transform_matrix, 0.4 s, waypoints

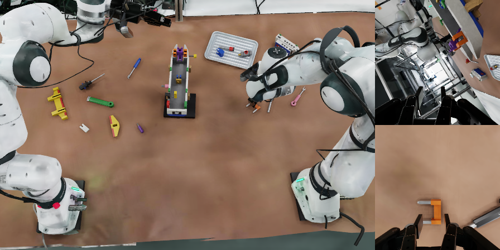R 395 -340 43, -2 1 -100, 61 -79 -2, 42. L 590 58 366, -26 -95 -16, 52 0 -86, 35. Camera -271 20 1221, 43 -2 -90, -4 -100 0
right matrix: 0.792 0.610 -0.025 0.395 0.610 -0.792 0.009 -0.340 -0.014 -0.022 -1.000 0.043; gripper: 0.042
left matrix: -0.816 0.516 -0.258 0.590 0.303 0.002 -0.953 0.058 -0.492 -0.856 -0.158 0.366; gripper: 0.035

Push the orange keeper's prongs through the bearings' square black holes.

right matrix: 0.792 0.611 -0.003 0.400 0.611 -0.792 0.002 -0.342 -0.001 -0.003 -1.000 0.011; gripper: 0.043
left matrix: -0.816 0.516 -0.259 0.589 0.303 0.002 -0.953 0.058 -0.492 -0.856 -0.158 0.366
